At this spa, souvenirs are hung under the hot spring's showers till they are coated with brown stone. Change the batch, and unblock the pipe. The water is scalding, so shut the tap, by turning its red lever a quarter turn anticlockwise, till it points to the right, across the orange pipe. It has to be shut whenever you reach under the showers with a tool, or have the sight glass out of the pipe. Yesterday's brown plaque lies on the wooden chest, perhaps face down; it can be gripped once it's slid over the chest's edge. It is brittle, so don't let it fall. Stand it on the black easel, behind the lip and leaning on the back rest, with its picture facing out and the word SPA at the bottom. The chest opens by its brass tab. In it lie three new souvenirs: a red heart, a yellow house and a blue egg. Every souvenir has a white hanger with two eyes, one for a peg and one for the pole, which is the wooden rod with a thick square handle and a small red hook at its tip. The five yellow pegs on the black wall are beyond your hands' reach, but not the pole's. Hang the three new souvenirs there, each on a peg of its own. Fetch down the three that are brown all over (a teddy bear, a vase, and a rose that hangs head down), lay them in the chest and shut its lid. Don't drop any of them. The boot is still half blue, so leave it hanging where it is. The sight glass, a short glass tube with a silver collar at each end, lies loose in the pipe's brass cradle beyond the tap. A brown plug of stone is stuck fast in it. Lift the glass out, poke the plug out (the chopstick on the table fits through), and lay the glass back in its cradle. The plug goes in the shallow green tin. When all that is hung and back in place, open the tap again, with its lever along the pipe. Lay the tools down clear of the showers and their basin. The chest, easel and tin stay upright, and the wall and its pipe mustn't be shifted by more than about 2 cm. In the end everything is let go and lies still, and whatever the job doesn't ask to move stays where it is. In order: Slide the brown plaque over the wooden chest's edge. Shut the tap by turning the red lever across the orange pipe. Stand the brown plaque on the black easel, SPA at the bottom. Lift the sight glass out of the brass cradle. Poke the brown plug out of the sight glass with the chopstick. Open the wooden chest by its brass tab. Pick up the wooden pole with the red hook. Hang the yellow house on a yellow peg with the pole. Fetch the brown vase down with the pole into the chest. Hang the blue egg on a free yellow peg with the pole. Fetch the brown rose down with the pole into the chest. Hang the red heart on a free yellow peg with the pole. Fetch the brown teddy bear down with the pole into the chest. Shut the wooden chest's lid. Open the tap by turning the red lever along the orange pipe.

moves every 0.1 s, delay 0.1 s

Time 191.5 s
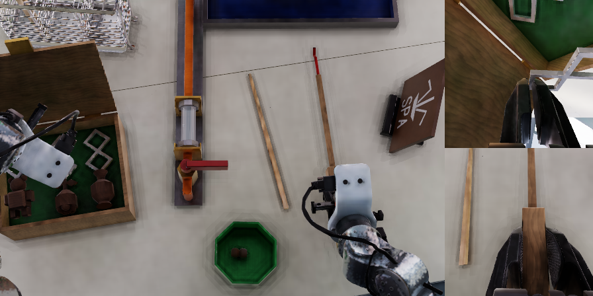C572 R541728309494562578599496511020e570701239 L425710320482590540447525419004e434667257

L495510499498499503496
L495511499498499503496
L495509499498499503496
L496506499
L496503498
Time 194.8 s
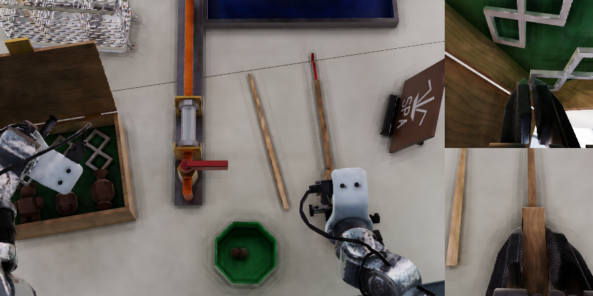C572 R541733309494562578599496511020e569702238 L424723321479590538447522418004e436672259

hold
hold
hold
R500500500500500500517 L500499500501500500514
R500500501501500500517 L500500500501500500513
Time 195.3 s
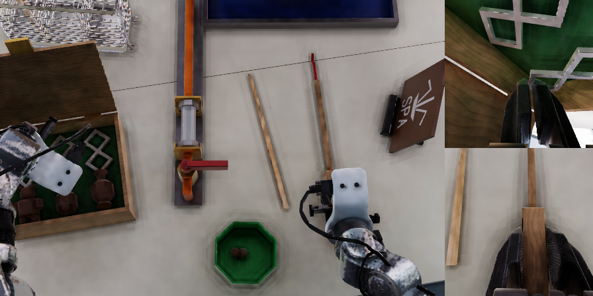C572 R541733309494562578599496511021e569702238 L423723321479590537447521418005e436672258

R501487494500500500514 L502489498500501500509
R501474488 L504478495
R494468488499494500500 L509470495504499497500
R489470492499489500500 L515468497508496494500
R482477497498483499500 L521470499512493491511
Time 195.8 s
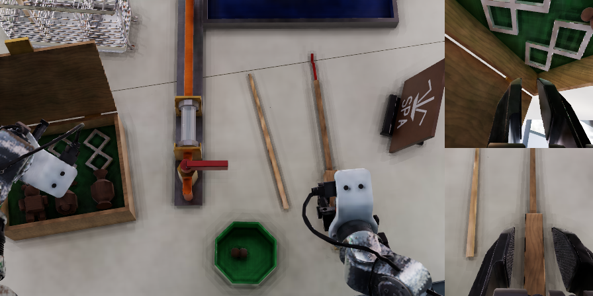C572 R540725307491561579599496515036e571700238 L423716318478590538448522417015e433671255

R477481500497480499500 L524470500515491489511
R475484502496478499500 L523468500517490488513
R476487502495478499500 L523467501517489488508
R476489501494477498500 L523466501517489488511
R476490502495478498500 L521467500517489488508
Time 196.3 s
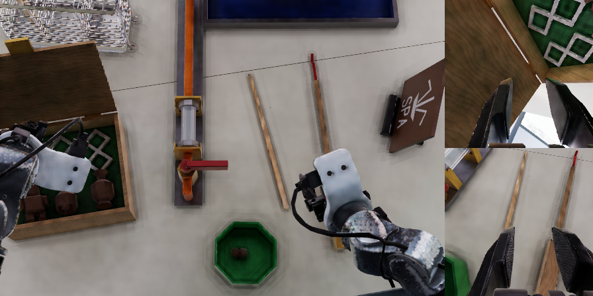C572 R530714309468562572589494545036e574693249 L431704317484583553465545418033e428670247

R475491503495478498500 L517468501516489488511
R475493504496478498500 L514467504516488488508
R475496506496479496491 L507466511515488488505
R474498507496479496491 L503466517514489489500
R474500509497480496486 L497467524512490490500
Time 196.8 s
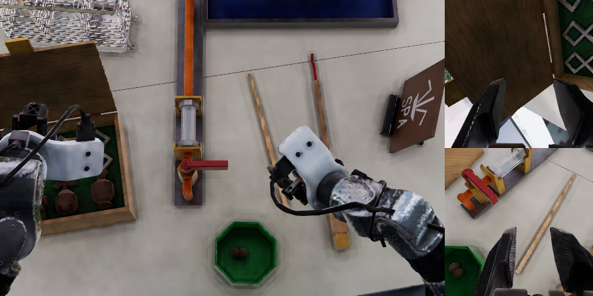C572 R516709311446565553567495574030e571686262 L438691320487573567488566426046e427670247

R473503508497481497490 L490468527511489490500
R481503507498487498495 L489478521507492493500
R482503508498488498491 L488480519506493494500
R482501509499489498491 L489480519506494495500
R480498510500489499495 L491479520507494495500
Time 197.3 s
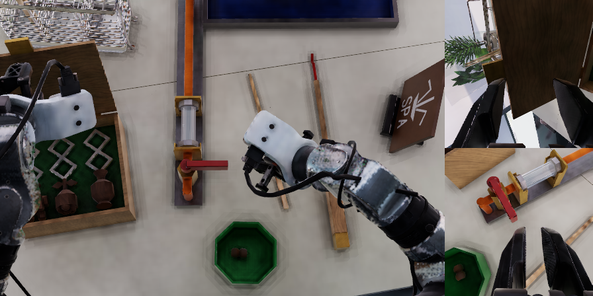C572 R505710314436569535545496589013e565681271 L436680330488567574506575434046e431668253

R488500508500492499500 L492485515505495496500
R489498507500493499491 L495491508503497498500
R489496507501493500491 L498494504
R488496507501494500500 L500496502
R491496508501495500500 L501495502
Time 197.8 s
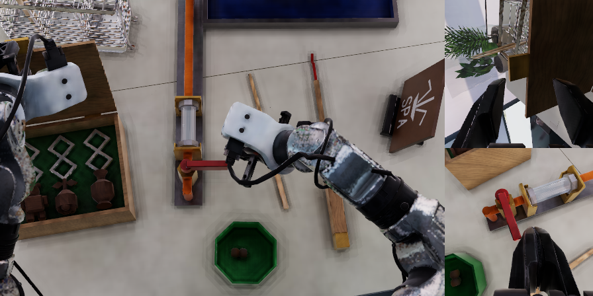C572 R499710316433570525531497595000e560679276 L434676334486565575514576437046e434666257

R492495508501496500500 L501495502
R492495507501496500500 L501496502
R492495507501496500500 L501497501
R492494506501497500500 L501498500
R496494506
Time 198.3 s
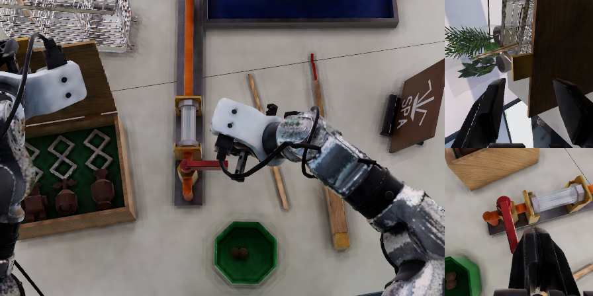C572 R495711317432571519524497597000e556677278 L434676334486564576513577438046e434666257

R497494505
R498493505
R498492505
R498492505
R498492505
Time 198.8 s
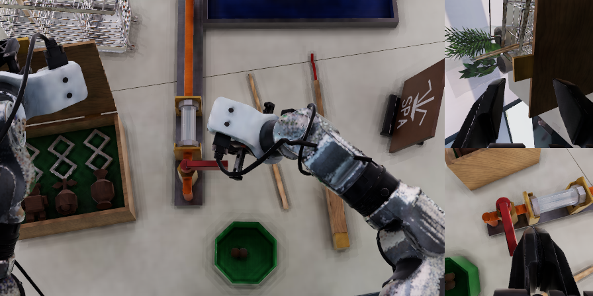C572 R495711317433572518523497597000e555677278 L434675334487563576513577438046e434666257

R499494504
R499496502
R499497501
hold
hold
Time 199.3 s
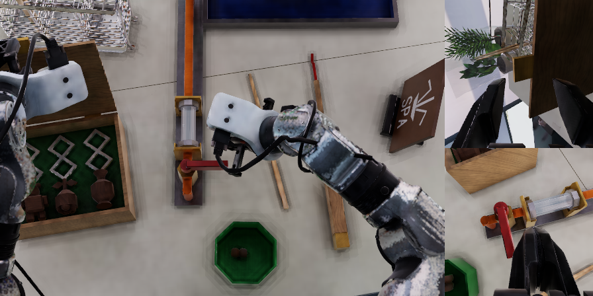C572 R495710318432571519523496597000e555676279 L434675334487563576513578438046e435666257

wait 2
L497507509
L495515518
L496518514
L496515504500500500500
L503508485501502499500
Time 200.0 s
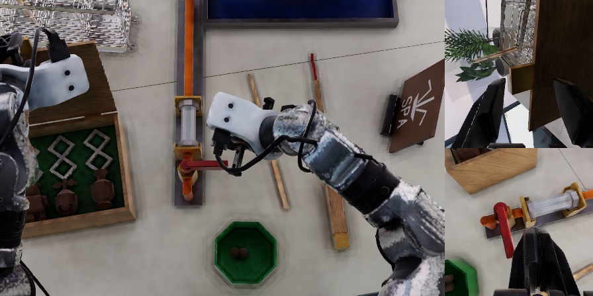C572 R495709318432571519523496597000e555676279 L433679338487563577513578438046e436667258

L508504470501503497500
L512503471499504497500
L513507469498504495500
L513509466498505495500
L511508470498505495500
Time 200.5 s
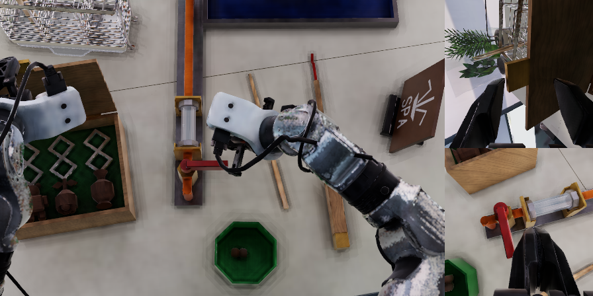C572 R495709318432571519523496597000e555676279 L434679328490559580512581442048e429670250

L513512469499505495500
L514515466501506495500
L512511471502505497500
L513510473504506496500
L512509473507506496500
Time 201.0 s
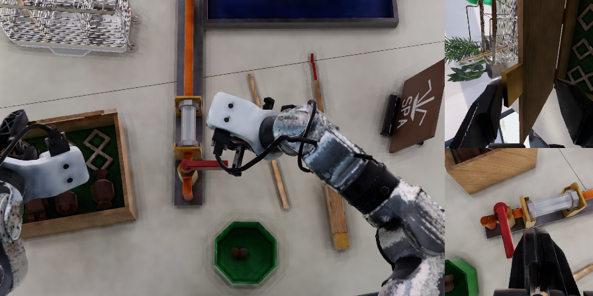C572 R495709318432571519523496597000e555676279 L437685314498560580512579440048e424672235

L510508475505505497500
L513505478507506497500
L512508478509506497500e504515466
L508508480507505498500e504515472
L507505483510505500500
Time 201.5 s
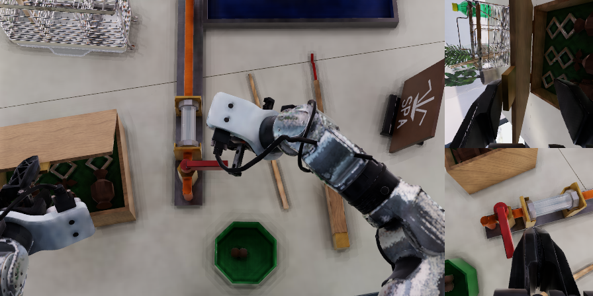C572 R495709318432571519523496597000e555676279 L441694301507557582513581443048e423675220

L506512482509505501500
L505515483506505500500
L504517485507506500500
L503524484507506499500
L500526485504504499500
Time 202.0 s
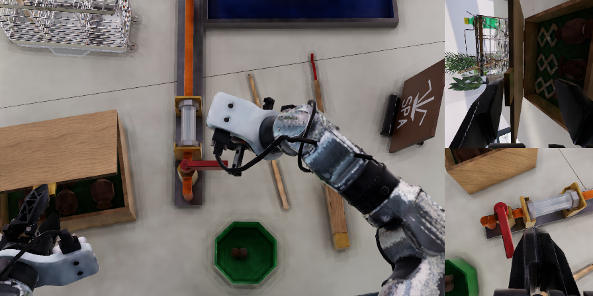C572 R495709318432571519523496597000e555676279 L443700294514547587511587451048e427683208

L501528487504504500500
L502532487504503500500
L501533487
L502530490501502499500
L502527492
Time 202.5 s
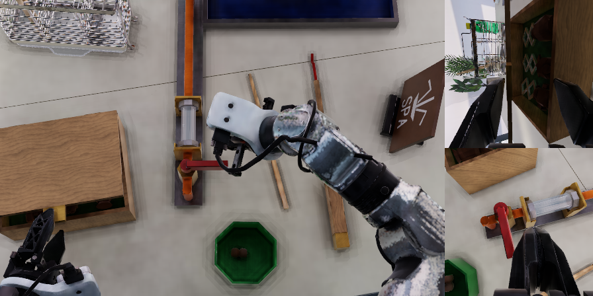C572 R495709318432571519523496597000e555676279 L442710289517539590508591459048e432687201

L502528491500500499500
L503522492
L503519493
L502516494
L502515495499500498500
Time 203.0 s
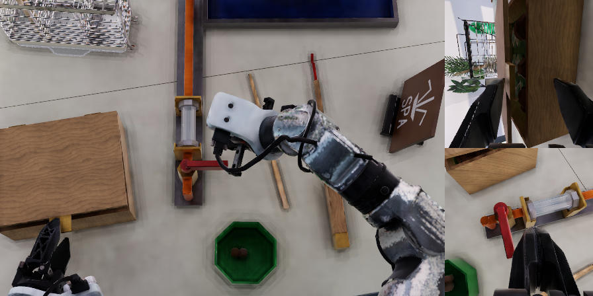C572 R495709318432571519523496597000e555676279 L443718288518537591507592461048e433689200

L502515495
L502515495
L502515494499500498500
L502512494
L502510494
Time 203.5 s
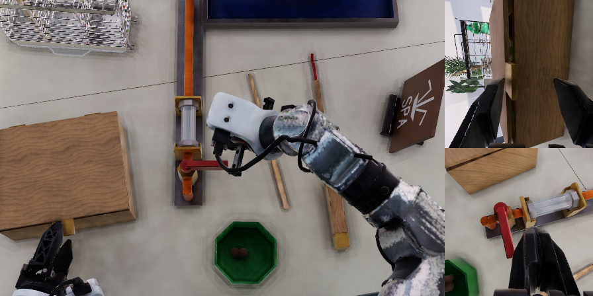C572 R495709318432571519523496597000e555676279 L442721288518536592507592463048e434691201

L502507495
L502506496
L502506496
L502506495
L502505496
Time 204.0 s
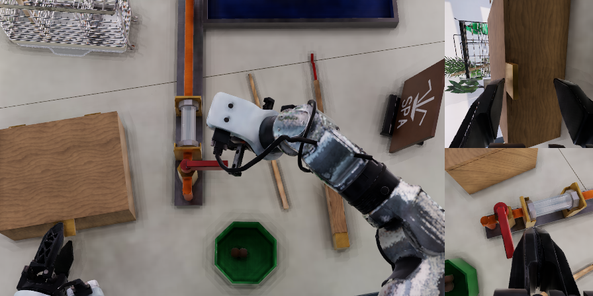C572 R495709318432571519523496597000e555676279 L443722288518536592507592463048e434691200

L502503497
L501503498
L501503498
L501503498
L501502498
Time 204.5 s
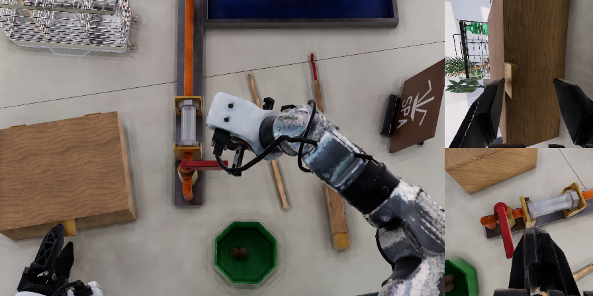C572 R495709318432571519523496597000e555676279 L443722287518535592508593463048e434691200

L501502499
hold
hold
R500510500 L499493494
R500519499 L498485488
R501521497 L489478480500500501534
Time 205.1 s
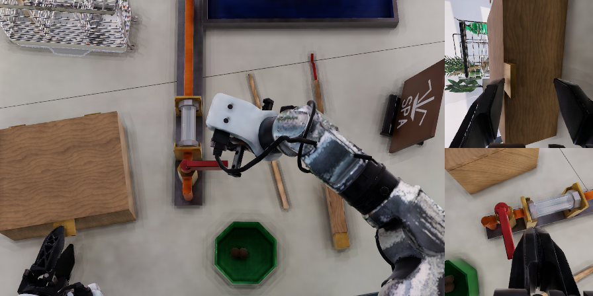C572 R494711318432571518523497597000e555677278 L443722285518537591509592461048e434690199

R503519497500501500500 L480471480503500501534
R502515496500502500500 L476465481505500501521
R502509489500505500500 L483470492507500501500
R503504482500508500500 L489480501506500501500
R502503475498511500500 L495487505506500501500
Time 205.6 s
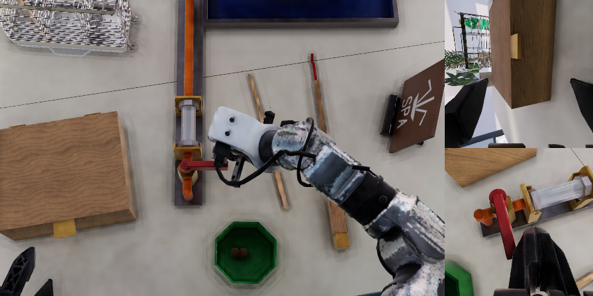C572 R495717316433570523528495596000e556682276 L437716275519540590509590458080e435679192

R500501475498513500500 L496491504504499501500
R495500476499515501500 L496492504504499501500
R492500475499516501500 L496493504503499501500
R490499478499516501500 L497494503
R491500482498514500500 L498496502
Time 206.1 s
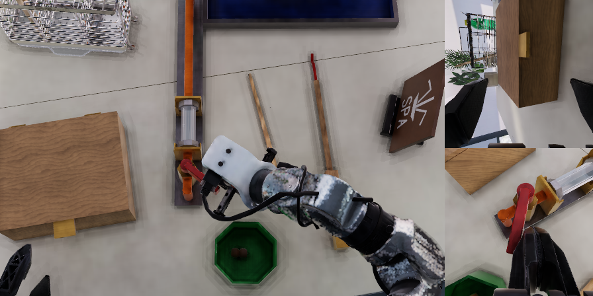C572 R493717307439570538549495587000e556691272 L436714276518538591509591460080e434679192

R492500486498512500500 L499498501
R495502489498506500500
R495503491499504500500e497502499
R494503492499504499500e500499501
R490504490498504500500
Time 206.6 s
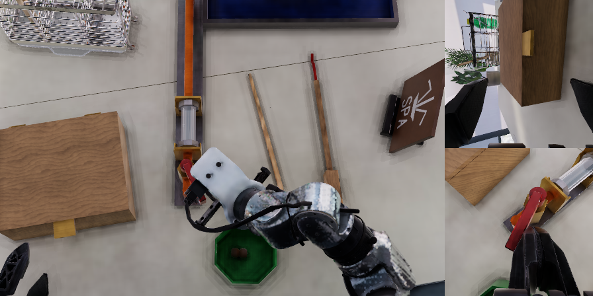C572 R491716304446569548562495578000e549698269 L436713277518537591509592461080e434679192

R489504489497505500500
R489504489497504500500
R491505489497503501500e496502499
R495505491e501500500
R496505492
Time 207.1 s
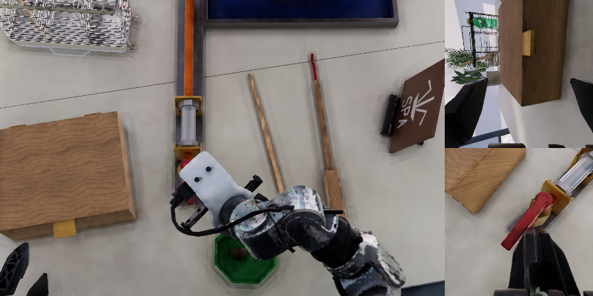C572 R488716303451570552569495572000e546698269 L436713277518537591509592461080e434679192

R496503494
R497503494
R497503494
R498502495
R498502496
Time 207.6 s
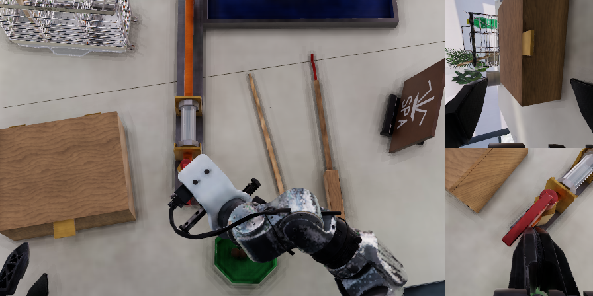C572 R487717302451570552569496572000e546698269 L436713277518537591509592461080e434679192

R499501497
hold
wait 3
R505494499500500500514
R510489498500500500505
R522485495503499504538
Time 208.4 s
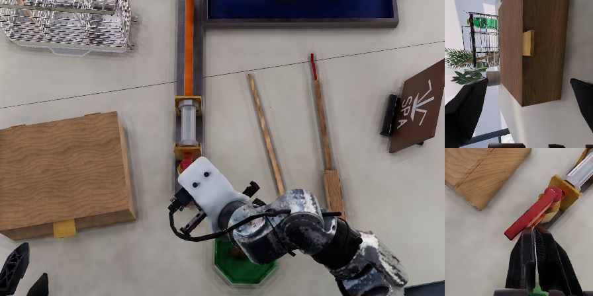C572 R487717301450570550568496573003e547698269 L436713277518537591509592461081e434679192

R532485495507500507535
R535485496510501509525
R522486500510501507506
R519487503509501505540e525496485
R518489503507501504540e524494485
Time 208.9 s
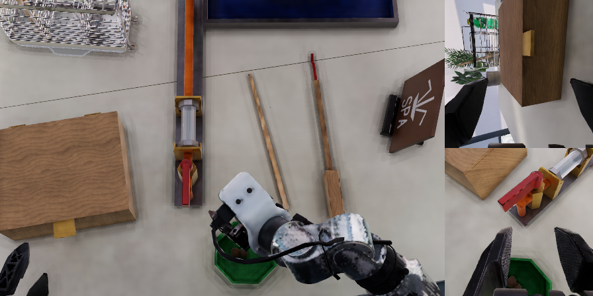C572 R498712296442562553567499574048e559700261 L436713277518537591509592461081e434679192

R519491502507502504527
R515492502506501504508
R515493503506502503500
R514494505505502502500
R512495504505502502500
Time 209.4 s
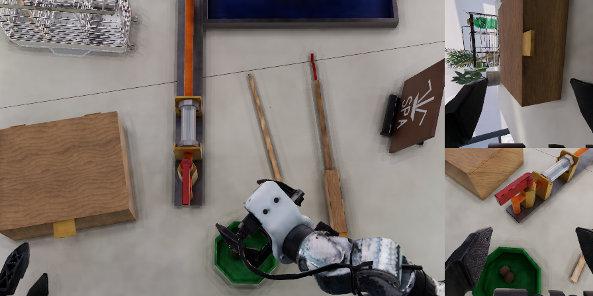C572 R504709295438554556566499575081e567698254 L436713277518537591509592461081e434679192

R512496505504502501500
R512496504504503501500
R511497504504503500500
R509498504503502499500
R507499505503502499500
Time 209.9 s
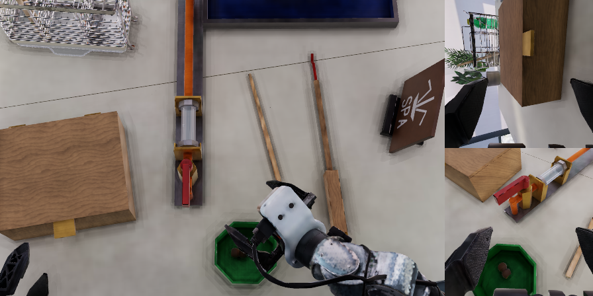C572 R507708294436550558567499574081e570698249 L436713277518537591509592461081e434679192

R506501505501502498500
R505502505501503498500
R505502505501502498500
R505503504
R505503503
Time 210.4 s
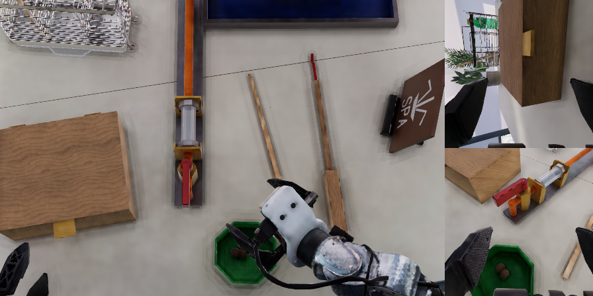C572 R507707294436549559567498574081e571697249 L436713277518537591509592461081e434679192

R503501503
R502500502
hold
hold
hold
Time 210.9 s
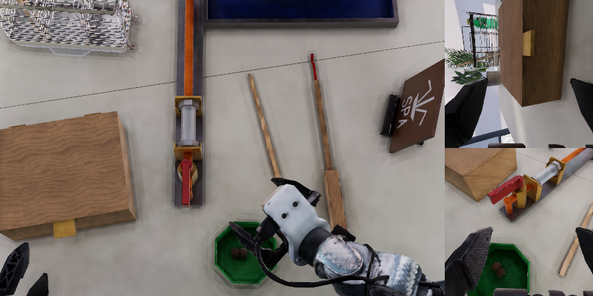C572 R508708295437550560568497574081e571697248 L436713277518537591509592461081e434679192

hold
hold
hold
hold
hold
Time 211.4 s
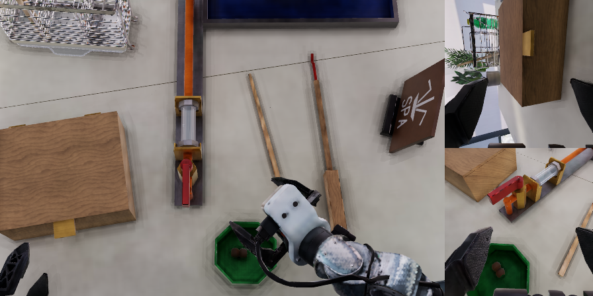C572 R508708295437550560568497574081e571697249 L436713277518537591509592461081e434679192

hold
hold
hold
hold
hold
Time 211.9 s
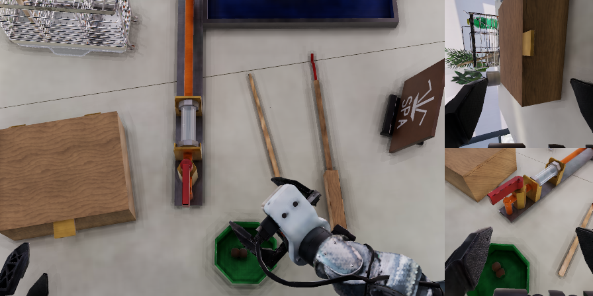C572 R508708295437550560568497574081e571697249 L436713277518537591509592461081e434679192

done
